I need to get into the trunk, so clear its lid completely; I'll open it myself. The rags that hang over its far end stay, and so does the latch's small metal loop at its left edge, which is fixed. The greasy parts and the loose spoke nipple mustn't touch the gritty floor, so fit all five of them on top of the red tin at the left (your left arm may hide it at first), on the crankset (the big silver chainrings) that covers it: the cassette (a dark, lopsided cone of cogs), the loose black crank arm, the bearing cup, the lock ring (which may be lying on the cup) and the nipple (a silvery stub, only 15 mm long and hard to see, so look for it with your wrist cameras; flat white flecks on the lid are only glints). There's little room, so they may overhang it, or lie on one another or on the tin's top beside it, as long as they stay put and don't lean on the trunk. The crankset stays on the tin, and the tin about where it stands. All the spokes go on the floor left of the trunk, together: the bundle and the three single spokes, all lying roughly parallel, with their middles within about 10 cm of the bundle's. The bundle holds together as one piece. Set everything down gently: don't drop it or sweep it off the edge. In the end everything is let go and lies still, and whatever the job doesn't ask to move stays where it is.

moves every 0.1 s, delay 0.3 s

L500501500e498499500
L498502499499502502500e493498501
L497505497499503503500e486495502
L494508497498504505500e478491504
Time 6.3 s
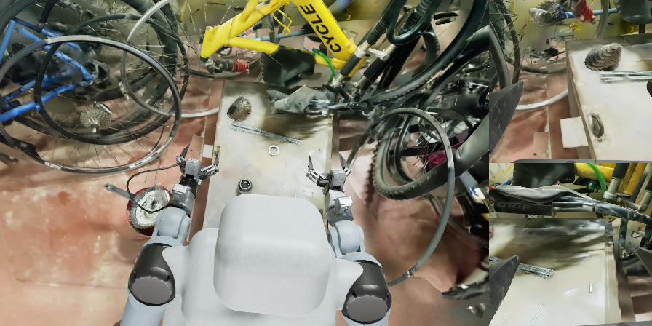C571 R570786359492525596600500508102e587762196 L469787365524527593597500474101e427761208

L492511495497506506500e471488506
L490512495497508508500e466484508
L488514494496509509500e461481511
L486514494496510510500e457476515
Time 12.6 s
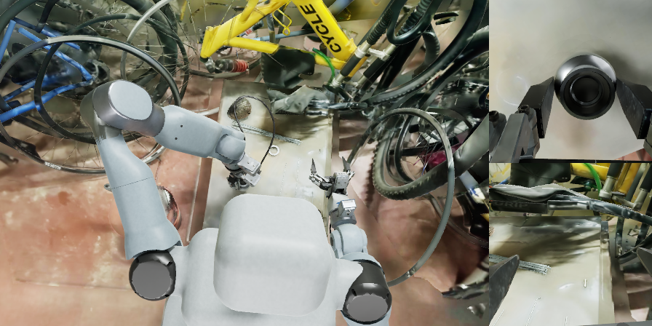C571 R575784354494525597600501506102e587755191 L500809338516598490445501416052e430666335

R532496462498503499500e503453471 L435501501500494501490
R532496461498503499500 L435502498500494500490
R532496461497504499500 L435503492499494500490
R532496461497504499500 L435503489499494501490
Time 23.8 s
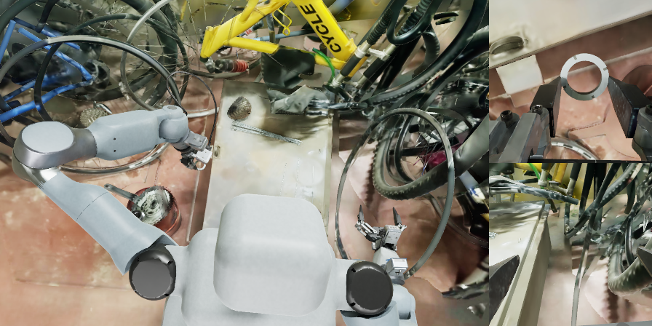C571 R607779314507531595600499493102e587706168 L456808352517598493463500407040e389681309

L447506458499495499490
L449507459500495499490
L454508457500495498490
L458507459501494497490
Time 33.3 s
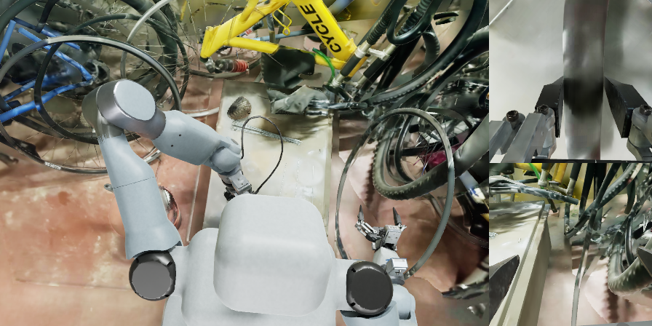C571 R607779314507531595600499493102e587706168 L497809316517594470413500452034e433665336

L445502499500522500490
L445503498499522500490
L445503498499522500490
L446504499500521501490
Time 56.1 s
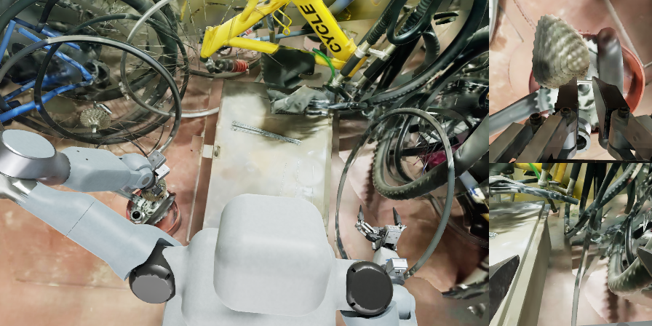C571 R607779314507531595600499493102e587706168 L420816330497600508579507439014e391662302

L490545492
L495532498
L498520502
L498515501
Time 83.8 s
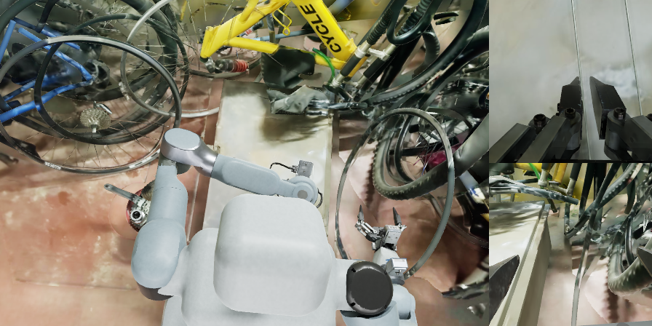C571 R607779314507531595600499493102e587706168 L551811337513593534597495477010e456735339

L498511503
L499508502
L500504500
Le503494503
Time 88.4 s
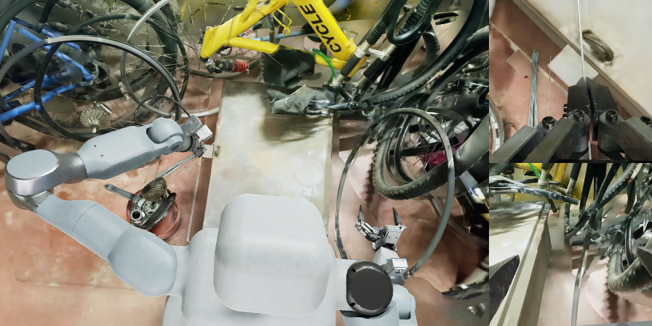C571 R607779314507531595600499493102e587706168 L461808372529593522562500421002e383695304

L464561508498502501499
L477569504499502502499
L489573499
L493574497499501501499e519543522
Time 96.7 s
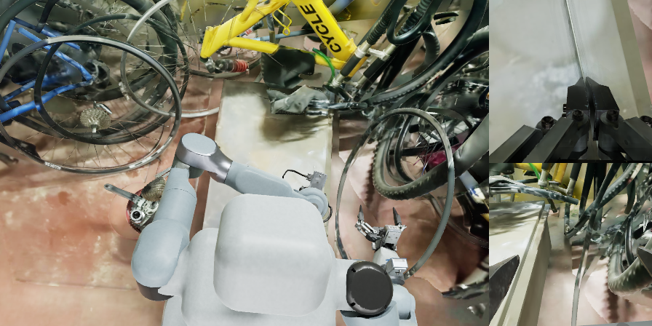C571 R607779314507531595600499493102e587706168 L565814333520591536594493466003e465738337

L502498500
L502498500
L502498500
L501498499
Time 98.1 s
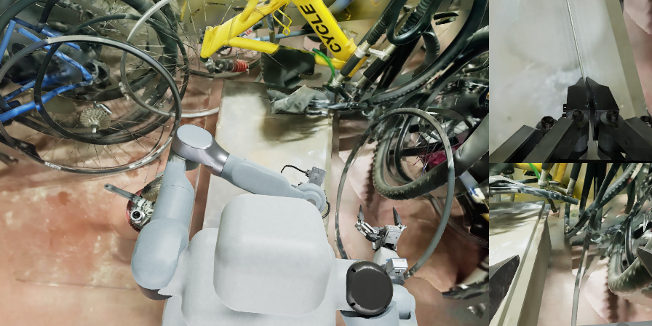C571 R607779314507531595600499493102e587706168 L560809335523591534591492459003e456729340

L439499524500513501498
L439498525500512501498
L438498526501511501498e431481469
L437499526501510500498e437482464
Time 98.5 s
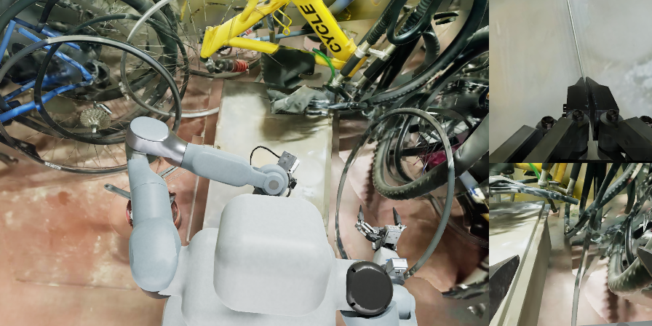C571 R607779314507531595600499493102e587706168 L537809346530591529581492442002e428719338

L437499526500509500498
L436499527500509501498
L435499529500508501498
L433500530500506501498
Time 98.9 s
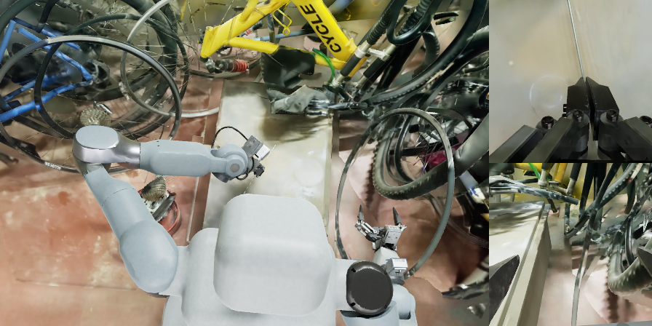C571 R607779314507531595600499493102e587706168 L513808356535590524570492429002e403710326

L433500530500505501498
L432500529500505501498e480478474
L430499530500505501498e485479478
L430499531501504502498
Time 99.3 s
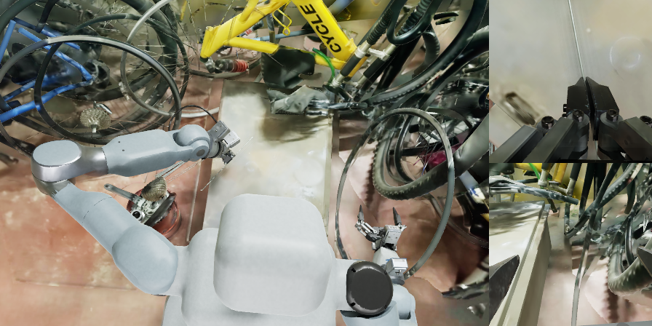C571 R607779314507531595600499493102e587706168 L489807366538590519560492420002e389702312

L431502531501502501498
L432505529500502501498
L442527524500502501498
L454546520500502501498
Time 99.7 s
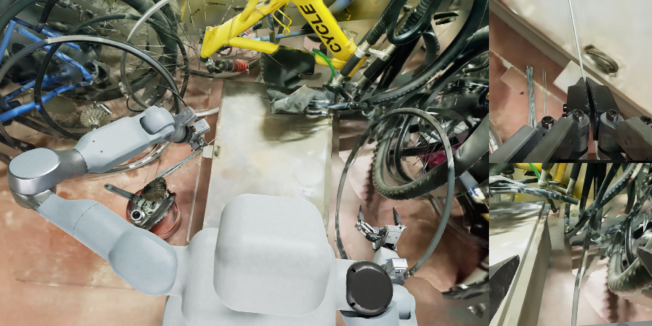C571 R607779314507531595600499493102e587706168 L464807376540590516552492415002e384697306

L470565506499502502498
L480571502499501502498e515535519
L490574497499502501498e517543518
L495572498
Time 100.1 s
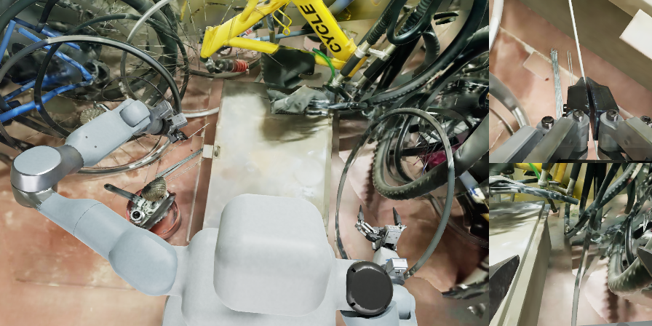C571 R607779314507531595600499493102e587706168 L447822385541590515548493413002e386701308

L496571499499501501498
L495571498499501501498
L493569499500501501498e530553508
L492569497500501502498e533557503
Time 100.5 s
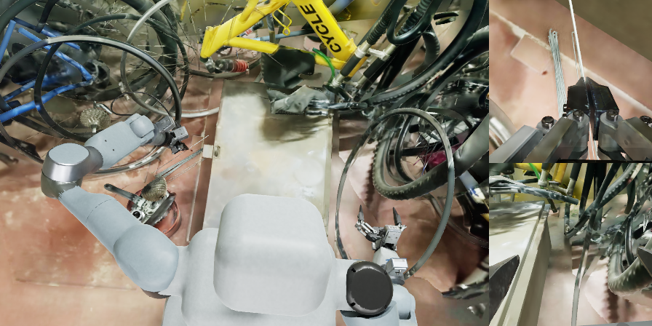C571 R607779314507531595600499493102e587706168 L447850383541590512545492411002e395717316

L493552500
L493536500
L491521503
L493515502
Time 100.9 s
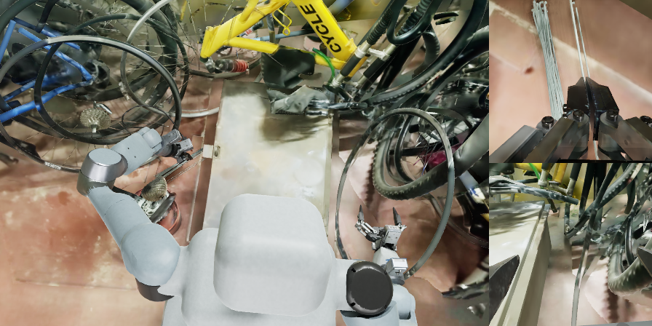C571 R607779314507531595600499493102e587706168 L448876382541590510542491410002e406734320

L496507501500500500514
L497503501500500500508
L497501502500499501505
L498501501
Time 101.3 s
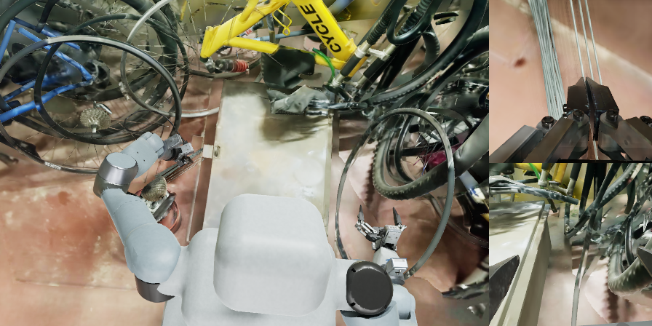C571 R607779314507531595600499493102e587706168 L446882383541591511542492410004e412741320

hold
hold
hold
hold
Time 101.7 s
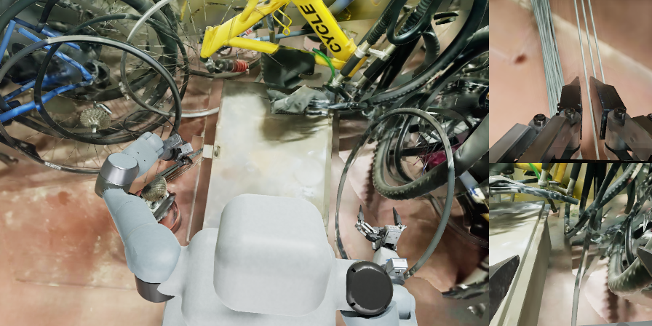C571 R607779314507531595600499493102e587706168 L446882383540591511543492410010e412741320

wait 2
L500491499
L500482499
L499461498
L499447494
L502438492
L505436490e461461475
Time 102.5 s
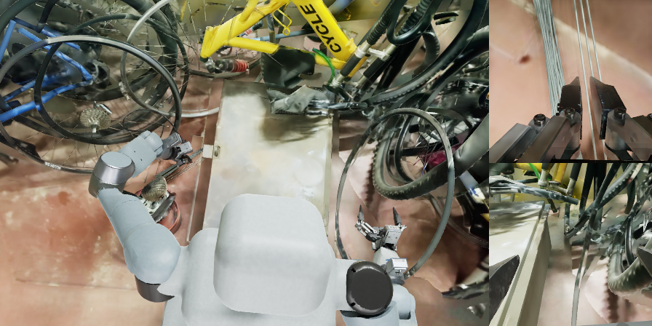C571 R607779314507531595600499493102e587706168 L445875382539591511544492410010e405735318

L506442493502500499511e467470472
L507447497503498499511
L508445499504496500529
L506440501505494501524
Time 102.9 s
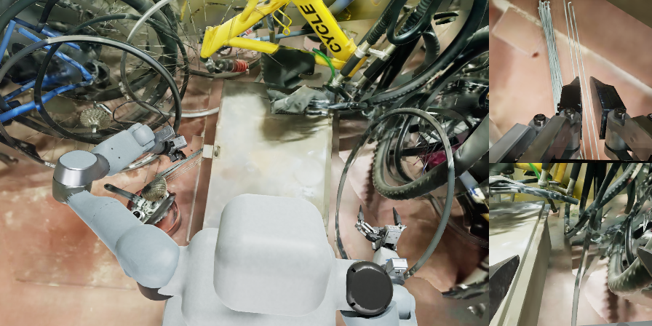C571 R607779314507531595600499493102e587706168 L442852379538592512545493411012e391719311

L507452501504496500523
L509468501503498500512e490493482
L504485500502499500507e495499490
L502495499
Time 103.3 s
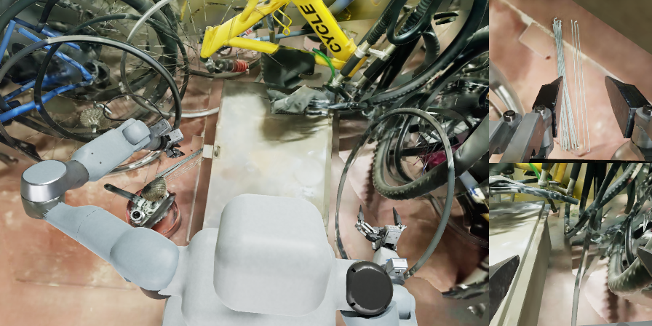C571 R607779314507531595600499493102e587706168 L443831379536591520551499414043e382710301

hold
hold
hold
hold
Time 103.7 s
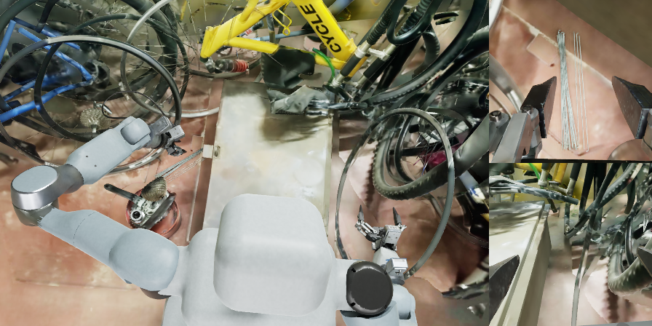C571 R607779314507531595600499493102e587706168 L444827380535591522552500414049e380709298

hold
hold
hold
hold
hold
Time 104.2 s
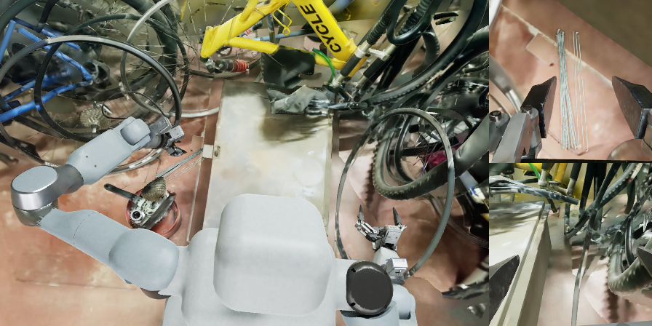C571 R607779314507531595600499493102e587706168 L444827379536591522552500414049e380709298

hold
hold
hold
hold
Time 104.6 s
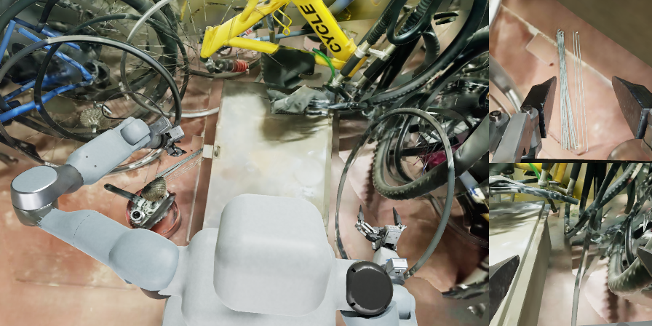C571 R607779314507531595600499493102e587706168 L444827379536591522552500414049e380709298

done
